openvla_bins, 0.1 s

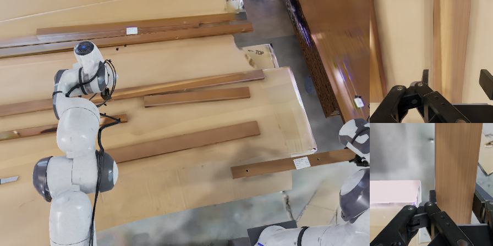R 662 126 1179, 0 36 93, 16 92 -35, 49. L -349 -147 1343, 0 34 94, -15 -93 34, 68. Camera 1260, 0 -36 -93

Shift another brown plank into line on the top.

128 128 128 128 128 128 25 135 133 126 128 128 128 198
